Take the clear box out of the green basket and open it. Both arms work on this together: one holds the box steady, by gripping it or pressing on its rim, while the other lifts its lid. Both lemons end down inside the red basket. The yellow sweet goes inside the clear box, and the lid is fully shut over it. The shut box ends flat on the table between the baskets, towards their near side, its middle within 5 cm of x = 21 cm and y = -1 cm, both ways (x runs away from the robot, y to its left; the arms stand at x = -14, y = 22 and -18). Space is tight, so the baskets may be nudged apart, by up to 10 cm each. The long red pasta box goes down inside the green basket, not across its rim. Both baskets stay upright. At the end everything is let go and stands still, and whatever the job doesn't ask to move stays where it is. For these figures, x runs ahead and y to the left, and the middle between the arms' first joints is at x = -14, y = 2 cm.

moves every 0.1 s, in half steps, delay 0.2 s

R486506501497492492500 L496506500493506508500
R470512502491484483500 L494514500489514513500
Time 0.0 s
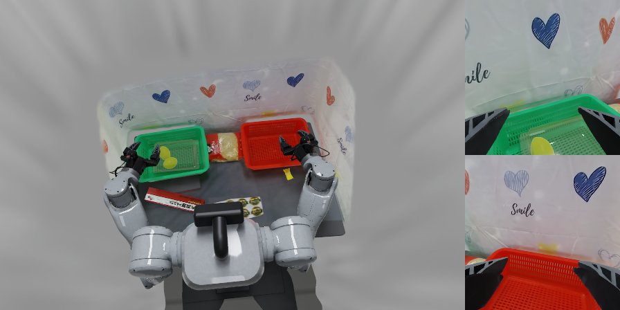C563 R549740392468529590594501533079e551763273 L399741383521529593598501478079e409762261

R442526504482468465500 L484528501478528529500
R417532507475456452500 L478540501467538540500
R405536508472448444500 L470544502463542548500
R403536510472444440500 L472548502461546548500
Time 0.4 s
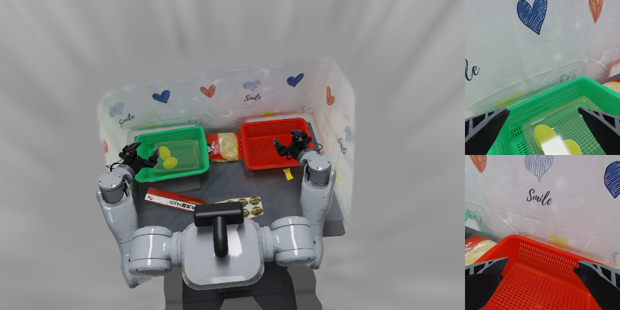C563 R538746392459547578585487552079e563756280 L397746383530547583590514459079e394754263

R405536512472446440500 L468548500461546548500
R407534512472446440500 L466548500461544550500
R409530514474446440500 L466550500461544550500
R409526518474446438500 L468548500461546548500
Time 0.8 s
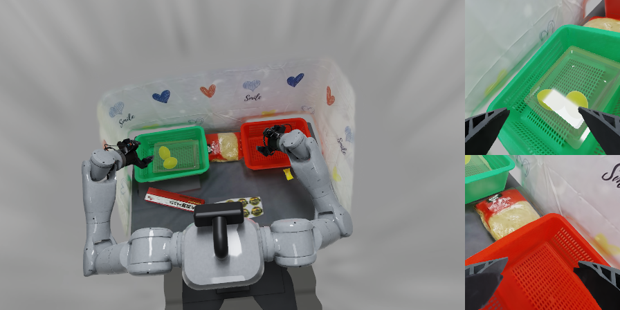C563 R517755393460579546548475584079e577737304 L391755383532578554563525427079e371732273

R409528520476448442500 L470546502463542546500e498444590
R412528520479452449500 L476542506467540542500e510460587
R437548516486468465500e415438573 L480552507478528529500
R461560515493482480500 L485560509487516517500
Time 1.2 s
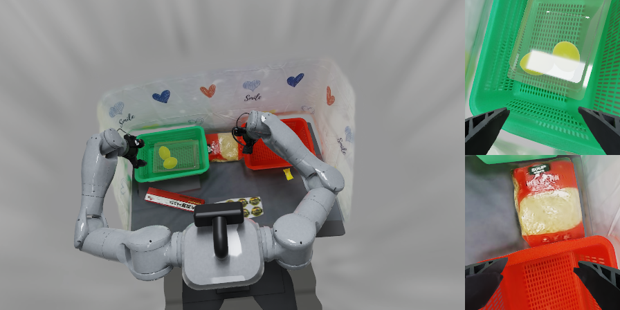C563 R499764394484597517503483599079e567720330 L384766382513597522528517405079e367719288

R493564508497494490500 L478556503491506507500
R512560503 L476544500e496488502
R540540501e529496490 L460526497e488478493
R558522502e543480487 L448512495
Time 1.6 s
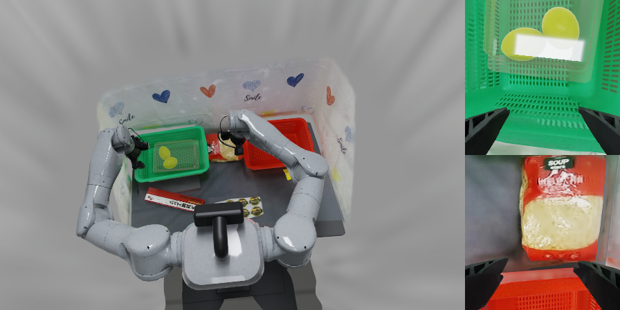C563 R496776397491599513494486599079e560715336 L379777383508598515520513403079e369717295

R568502508 L450502499
R562500504 L452502497
R544500503 L464500498
R530502502 L476498498e492480497
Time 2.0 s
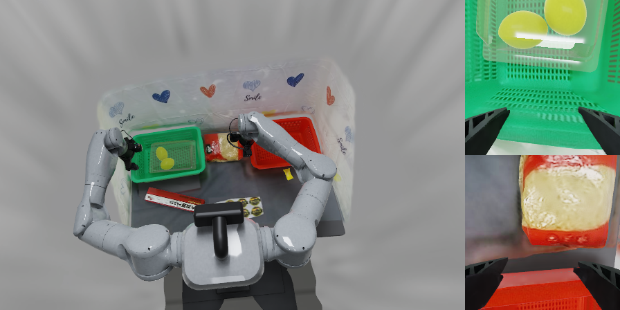C563 R508778398492599514494486599079e565713334 L370778383508599515520513403079e367715294

R514502499e512484499 L488498501e494482498
R506502498e506484500 L490500499
R506498502
hold
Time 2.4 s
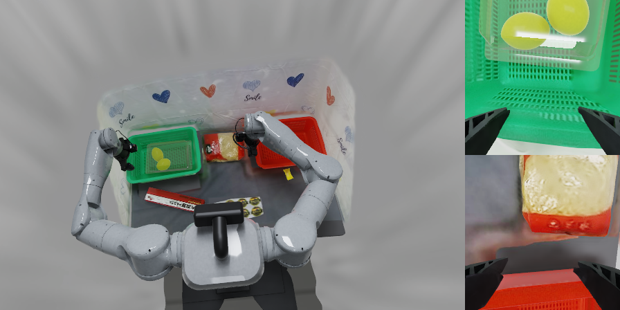C563 R510778397492599513494486599079e568712332 L368778383508599515520513403079e367713294

hold
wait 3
R490488499500500500471 L504500500502504498471
R478476499500500500471 L508500499502506496471
R442462496500498500484 L514500497503508492484
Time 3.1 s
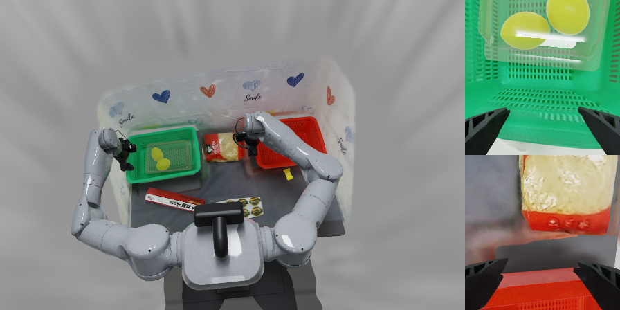C563 R510777398492599513495486599066e567711334 L368778383508598515519514403066e367713293

R414452490 L520498501505510488500
R381462484502494500500e431464540 L520498501505512486500
R365478483504494498500e415468541 L520500499505512486500e494488494
R357488479504492494500 L514500499505508490500e494484494
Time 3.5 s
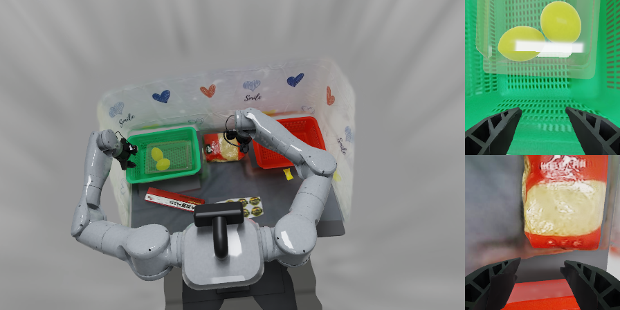C563 R490769395492599513494486599051e555707339 L373778383519597517511515402050e366712292

R351492474504492496500 L504500498502506496500
R353498474504494498500
R357502477504494498500
R373516482e380494496
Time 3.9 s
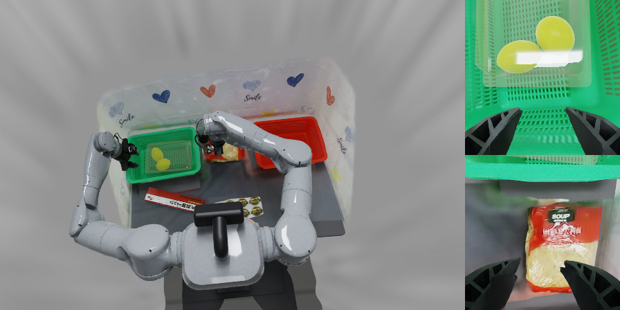C563 R464768391493599516490484598051e537704344 L374778383523596518508516402050e366711292

R389526487e387498487
R428524493
R452520493 Le496486500
R478516495 Le496486500
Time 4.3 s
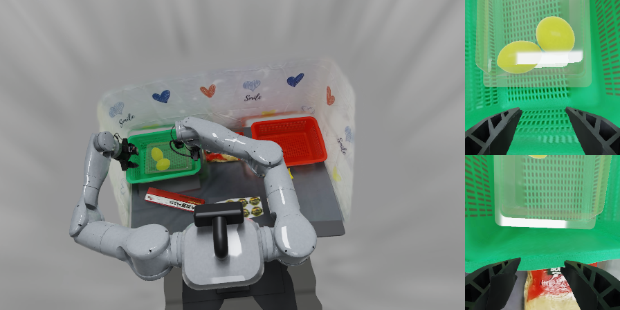C563 R442771389494598517488482598051e517704343 L374778383523596518508517402050e366711292

R490508493 L496500496
hold
hold
hold
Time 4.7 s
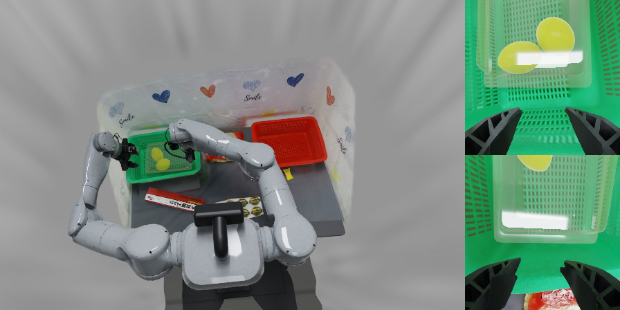C563 R440773388494598517488483598051e512706342 L374778383523596518508517402050e365710292

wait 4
R500512500500500502500 L498504500
R498524500500500506500 L496508500
R496544498497500510500 L496522498
R496558496497500510500 L496532498
R498556494496500506500 L500542496
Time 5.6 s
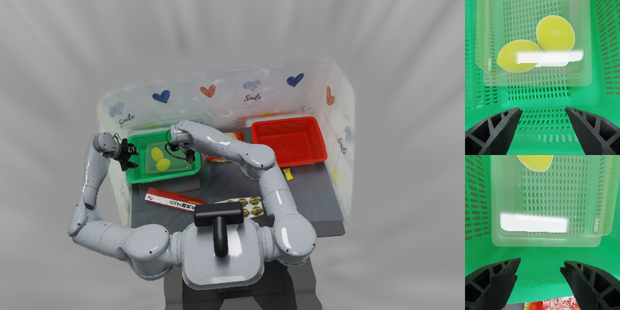C563 R439779389489598517489482598051e513710341 L373780383523596519509517402050e365710292

R496548494496500504500 L502544498
R488532497498500506500 L504536498
R482522495497500508500 L502528498
R480512497497500510500 L502518498
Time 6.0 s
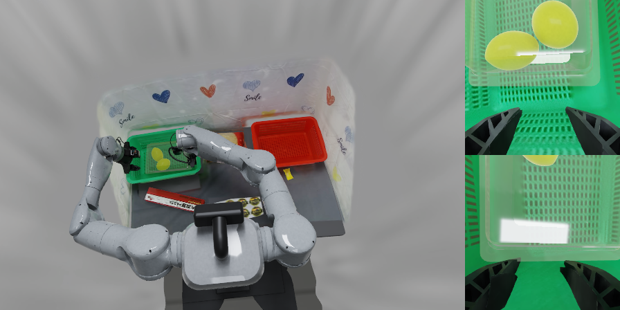C563 R438787388486598516489483598051e513715340 L374787383523595519508517402050e366712292

R478506495497500512500 L506514496
R480504495497500512500 L510508499
R482506495497500512500 L512506501
R488504497499502510500 L510504501
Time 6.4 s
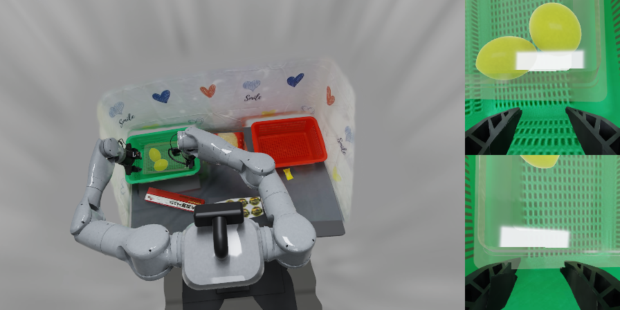C563 R433789388478596514490483598051e514719338 L375789382523596518509517402050e366713292

R494502498499500508500 L508504501
R496500496 L508502501
R496500496 L506502500
R496498498 L506502500
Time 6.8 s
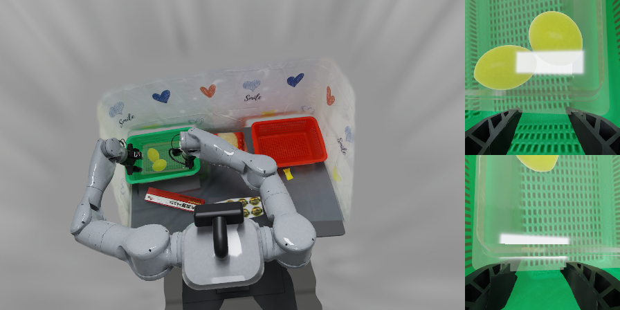C563 R432790388474595515491483598051e515721338 L376790383522596518509517402050e366713292

R496498498 L506502500
R496498498 L506502500
R496498498 L506502500
R496498498 L506502500
R496498496 L504500498
R496498496 L504500498
R494492498498500502500 L506496500500500496500
R492488497498500504500 L508490501500500494500
R492474497499500512500 L508476501501500488500
R492462499499500518500 L508464501501502482500
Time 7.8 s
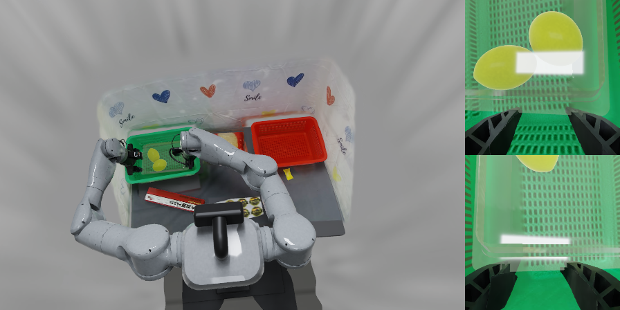C563 R432789388472595513492484598051e517721338 L376789382524595518510516402050e366713292

R494448500499500522500 L510448505501502478500
R492436499498498524500 L510436505502500476500
R494418498499498520500 L510416505503500480500
R496404496499498516500 L510404503503502484500
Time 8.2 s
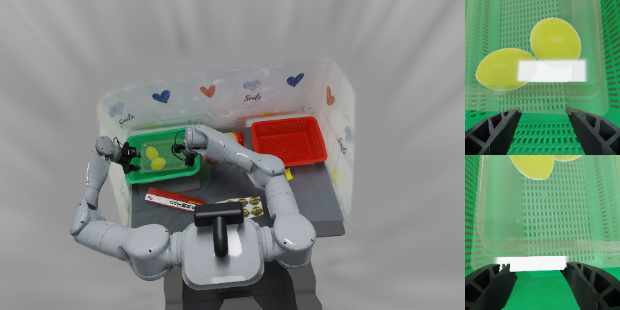C563 R432781388460591512494485599051e523721339 L376781382537591518512515402050e366711292

R514404493501500510500 L526406500505502490500
R531412486502500506500 L543414493504500494500
R560440470 L572438477
R583460461 L594458468
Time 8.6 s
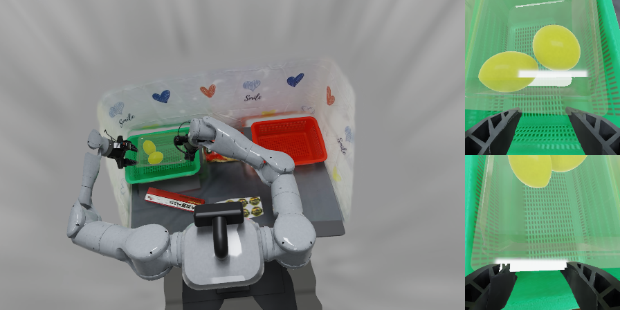C563 R437762385454588511496485599051e536719340 L382762380543588519514514402050e364707288

R601482450 L613480455500506500500
R610492445 L622490450500506500500
R616500441500500500500 L626494448502506498500
R616502439 L624496446502506498500
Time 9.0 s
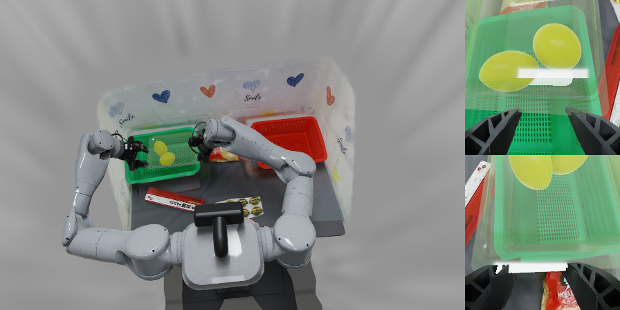C563 R455758377453588512496484599051e553718336 L401759373543588519514515402050e362704282

R620506444e619486432 L620502444
R622510448500504500500e613482419 L618506446
R628516450 L620510446500506500500
R626518446 L620512446498506500500
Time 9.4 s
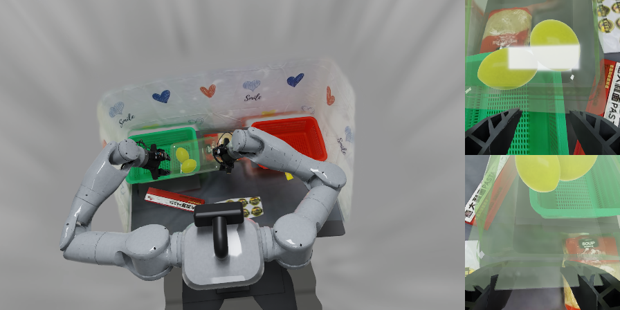C563 R482759364452587512496484599051e579716320 L429760361544588519512516402050e361705281

R618526450498504496500 L610520449
R609532453498504494500 L603526453500504502500
R587550464500504494500 L579546461500504504500
R568568472501504492500 L558562470500502506500
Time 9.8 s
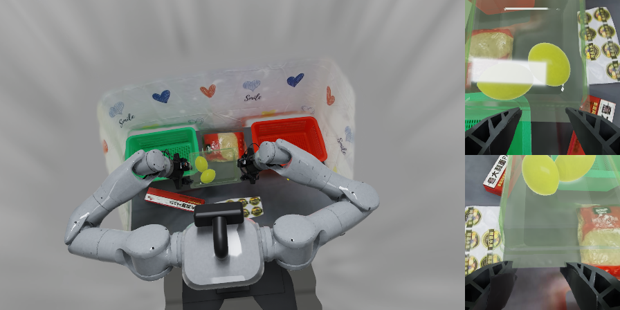C563 R502763355453587512497484599051e594711304 L449763353543588518510515402050e364710286

R544584477497502488500 L531580480497500510500
R527594484497502486500 L519588485497502510500
R515586489499500486500 L503590490497498516500
R500500500500500500500 L500500500500500500500
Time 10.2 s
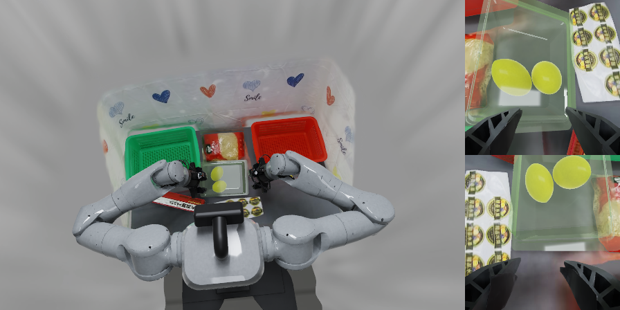C563 R511780352461591514497483598051e598708295 L460776350540589521506520402049e367717291

R500500500500500500500 L500500500500500500500
R509510509504500494500 L493510510502498506500
R504516494 L498496502
R504504500 L496494506
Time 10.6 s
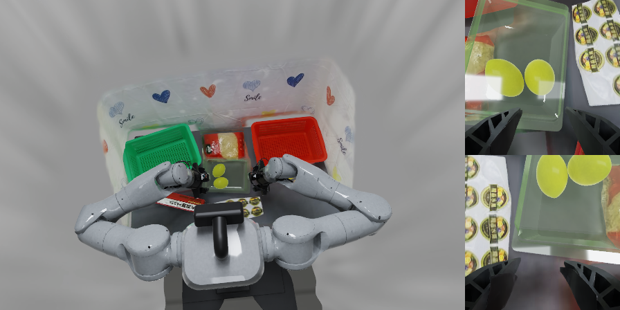C563 R511781351461591514496483598051e598710296 L460775350539590521505520402049e368718293

R506504500 L496498504
R506502500 L496498504
R506502502 L496498504
R506502502 L486498505
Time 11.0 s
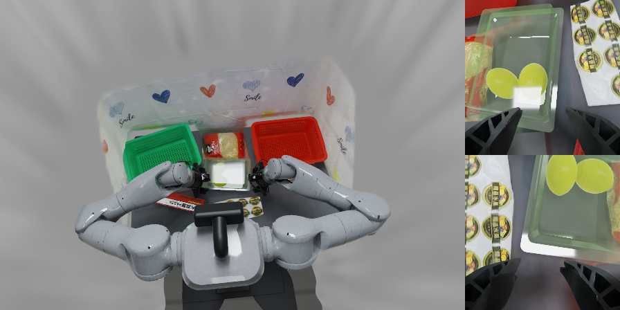C563 R511782351461591514496483598051e597711296 L460775350539590521505520402049e368718292

R508502503 L476498506
R508506507504504496500 L459506513504500502500
R509510511508508495500 L447514521508502507500
R505518508512514493500 L446528531511504513500
R501524508517518489500 L456542535511506515500
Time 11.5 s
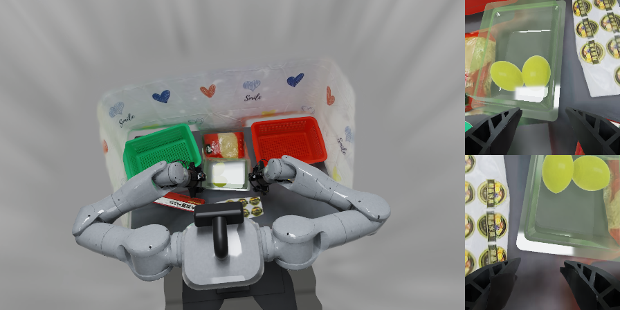C563 R512782353463591518498480598051e597711296 L453775353538590524504524403049e366716290

R496530500513512487500 L474548524509504515500
R492530493509506489500 L489550513507502514500
R488524495503502490500 L506544500501502510500
R486522495499500492500 L512538497500500506500
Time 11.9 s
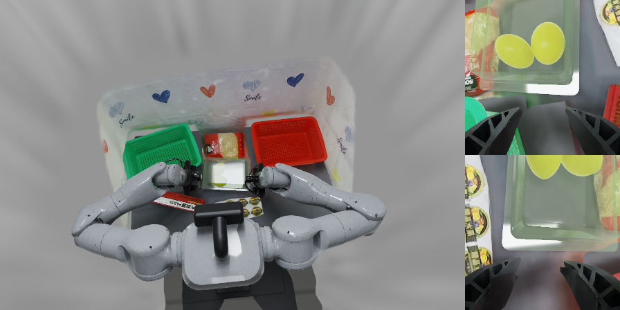C563 R512787355473591532506469595051e595715298 L447784359529591530498532405049e367716290

R486514503 L516524497
R486510501 L518516495496500502500
R494506498496498500500 L515508491494498502500
R502504494494498500500 L511504487
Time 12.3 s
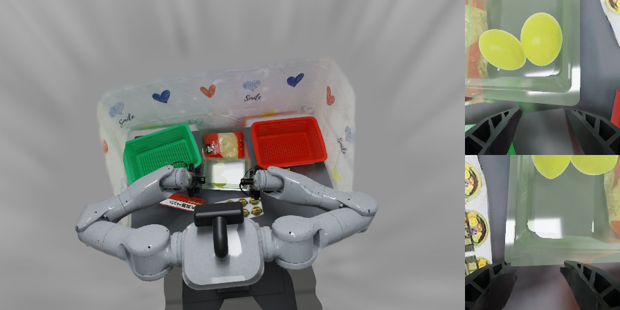C563 R508791354476592530504470595051e593719301 L451789358526592529497530405049e369720293

R509500487492496499500 L516500471492496499500
R516500477490492499500 L521500459488494497500
R520500475490490499500 L523500455488494497500
R518500473490492499500 L523500455490492497500
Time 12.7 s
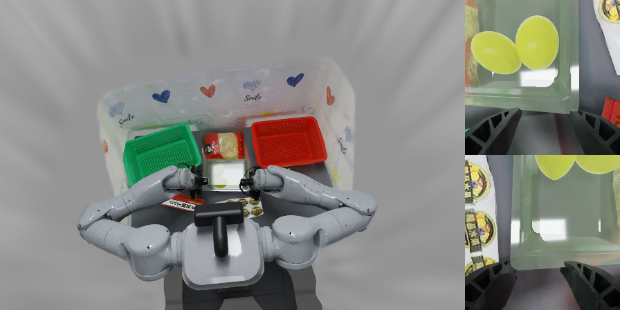C563 R509791352475594524501475597051e593718301 L452790353525594525501525403049e370721294

R518498477490494499500 L521498461492494497500
R515498481492494499500 L516498467492496497500
R519496491496496500500 L503496480
R520496497 L491496489
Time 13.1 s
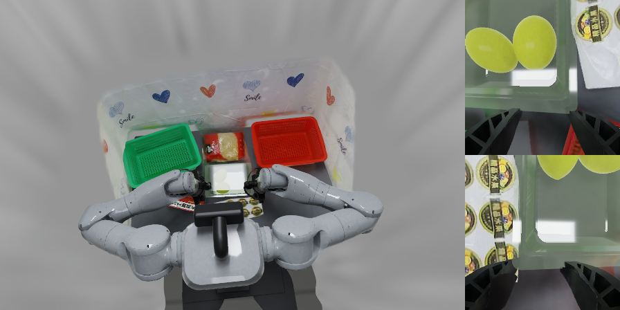C563 R513791347474595516496482598051e596714298 L456790345525595519506518402049e370722294

R522496501 L484496497
R520496501 L484498499
R514498501 L490498501
R508500501 L496498502
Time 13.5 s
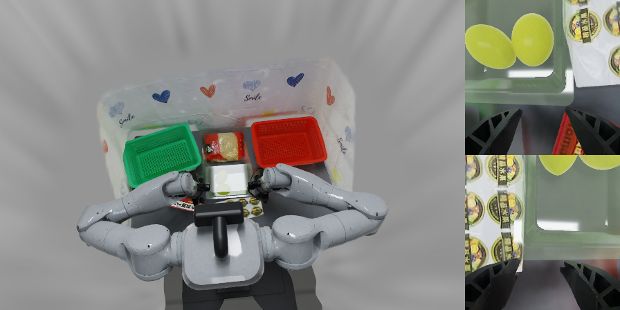C563 R516790346473595515495483598051e597712297 L454789343525595519506518402049e369721292

R504500500
R504500500
R504500500
R504500500
R504500500
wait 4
R506492500500498500528 L494492500500500502529
R512482501500498500528 L488482499500500502529
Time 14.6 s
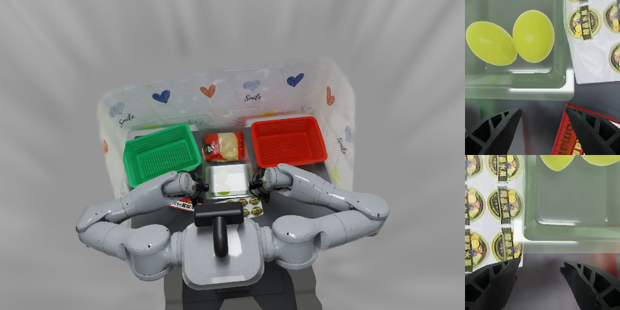C563 R517790346473595515495483598057e598710295 L453789343525595519506518402056e368719291

R518464505508480501515 L482464503508518501516
R520452505514462499500 L478452503514538503500
R516452507524440498500 L484456503524562506500
R503458508532420498500 L496462504530580506500
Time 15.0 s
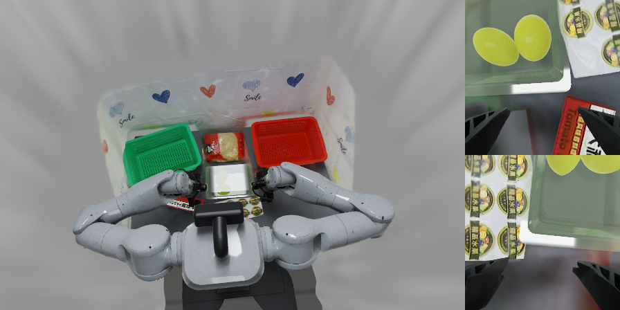C563 R520784346471595514480479596078e599706292 L450782343527594520492522403078e366715289

R488472507534412496500 L510476505532588508500
R473484510534410496500 L521484509534590508500
R461490510534408498500 L529492510534588508500
R457492511534410498500 L533496514534588508500
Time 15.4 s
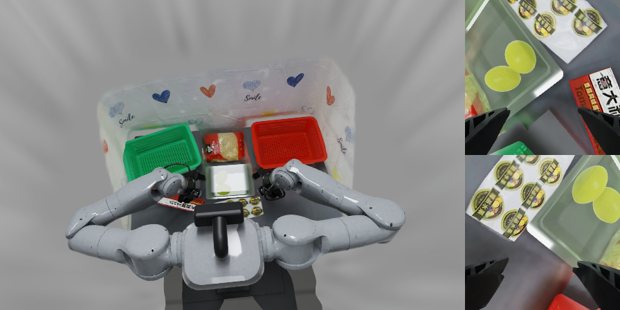C563 R517777348462591516427460556078e601702290 L452776345536591522435541436078e364709287

R455500509528420498500 L539502513528580506500
R453504509526428500500 L539506515524572506500e518530533
R452514505516454499500 L543514511516546503500e522536533
R452522501506478498500e478550531 L548520509508520499500
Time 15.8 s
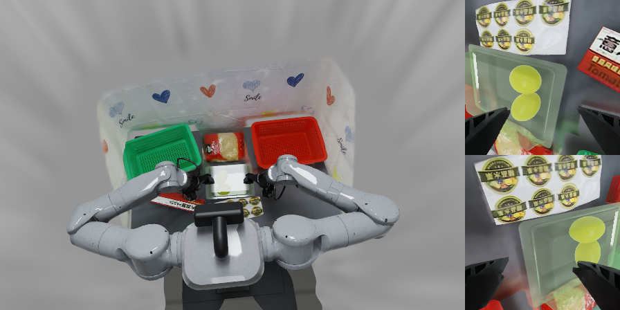C563 R508777350455588512411455492078e599706294 L460776347543589517410544497078e366711292

R454516497502488500500e480546525 L542518501502510500500
R460510493 L536514496
R474500498494500502500 L526502500494500500500
R484494501490500501500 L516494503488500499500
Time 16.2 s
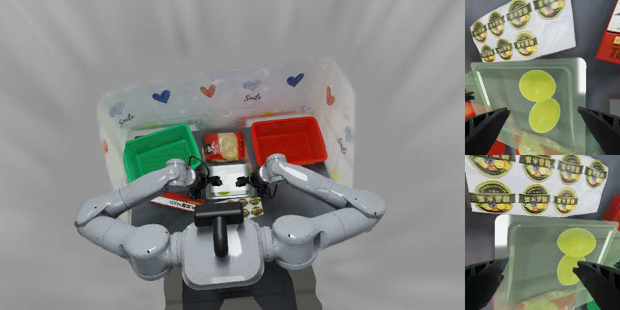C563 R499780350455589509412457482078e595713301 L468778349545588515411544506078e370716299

R490482507484500501500 L507482509482500497500
R489472509476500500500 L507472512478500497500
R489468515476498500500 L505468518478500497500
R491468519478498501500 L507470518478500497500
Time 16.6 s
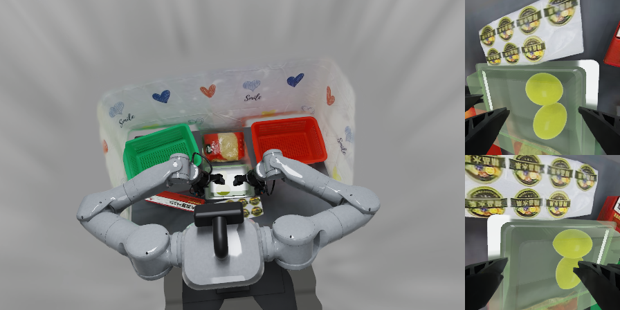C563 R499777351456590496411456490079e592715306 L469775350545589502411545499079e373716304

R491476515484500503500 L507478514484500497500
R491482511490500503500 L507484512490500497500
R492492501494498502500 L508490505494500498500
R492496499 L506494502
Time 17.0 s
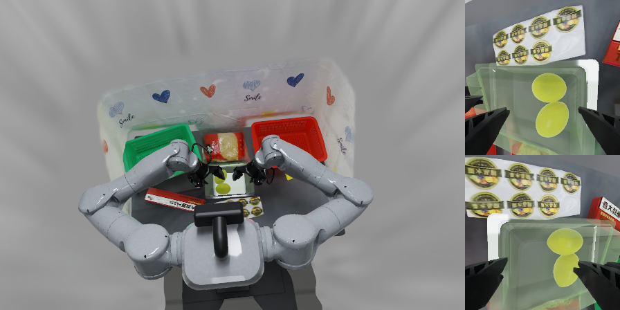C563 R498773353456589487411455495079e589715311 L469772352546589493411545494079e375715308

R492498495 L506498498
R492496495 L508498499
R492496495 L508498499
R492498497 L508498497
R492498497 L506498496
R492498495 L506498496
R498498496 L500498496
R504498496 L494498496
R528498494500500506500 L473498490500500494500
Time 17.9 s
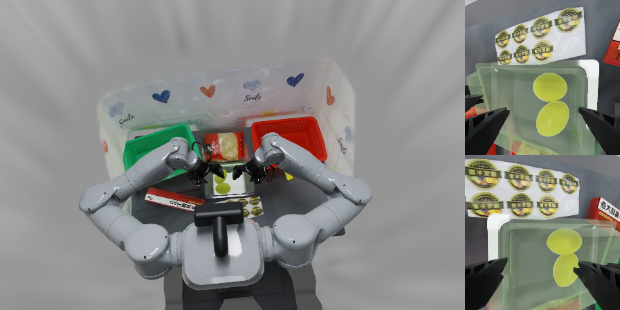C563 R498773353456589486411455494079e589714311 L469772352546589492411546494079e375714307

R551500491501502510500 L453500485501498492500
R573506481501504518500 L434506474503496484500
R582508469500506526500 L426506461506496474500
R580522469500508532460 L430520461506492468460
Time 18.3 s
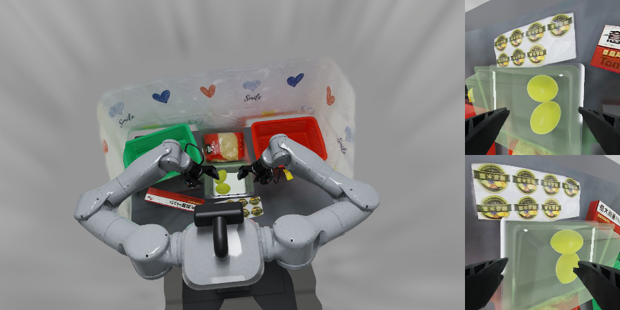C563 R506772352447584487416446493079e594710303 L460771349553585494415553495079e369712297

R566532470502508538460 L444528466506492464460
R546546473499508540460 L462538471504494468460
R532554472497506540477e506492472 L473542484502492474460
R510558475498506532490 L490540495501494478468
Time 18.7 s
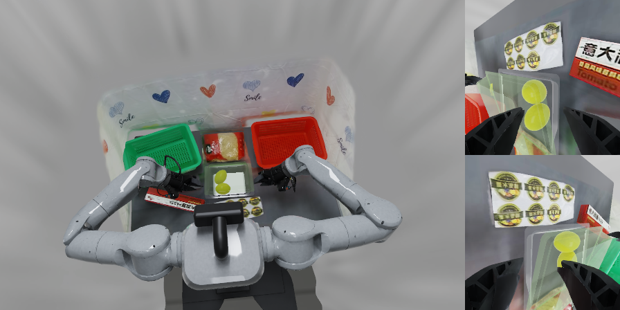C563 R517775348428569493431428494032e601705289 L449775344572569502431572496032e362708279

R493560478496504524500 L498542502501496484486
R477548482495502514500 L516534501501498490500
R470536492498502506500 L526528500498498494500
R470526494 L534518500
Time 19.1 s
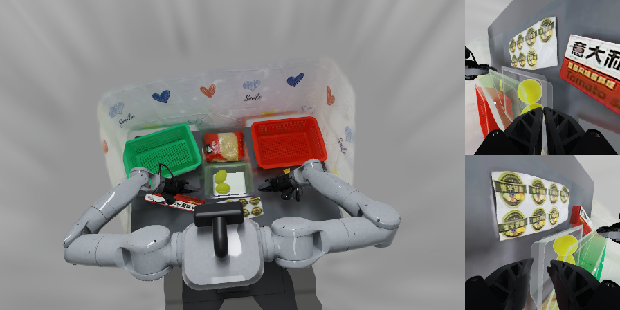C563 R516785345417555495445417496022e601707287 L449782344580560506440580496000e362710277

R472522494 L536514498
R480514495 L530508498
R486510495 L524506496
R492506497498500500483 L518506497
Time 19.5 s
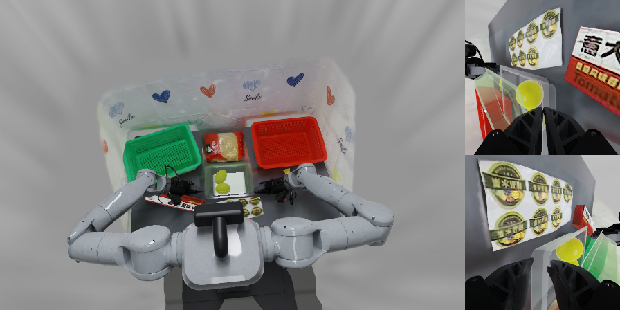C563 R511789345416555495445416496022e599711289 L455784344581559506442581496000e363713279

R494504496498500500483 L516504497
R500504496500500500493 L510502497
R502508496 L504502496
R502508496
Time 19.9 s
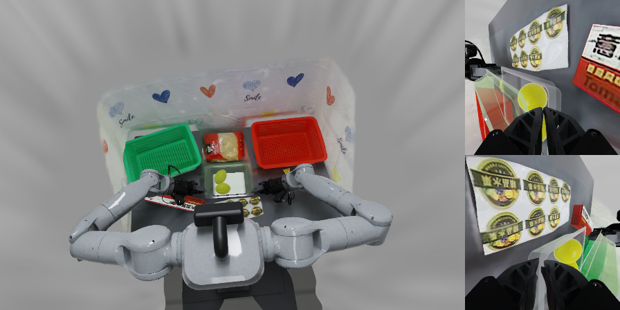C563 R509789345416554495446416497009e599712289 L458785344581558506442581496000e363715280

R502508496
R504508496
R504508496
R502508496
R502508496
R504508496
R504508496
R502508496
R502508496
R504508496
R504508496
R502508496
R502508496
R504508496
R504508496
R502508496
R502508496
R504508496
R504508496
R502508496
R502508496
R504508496
R504508496 L504500502
R502508496 L508500505
R502508496 L514492507
R504508496 L518482507
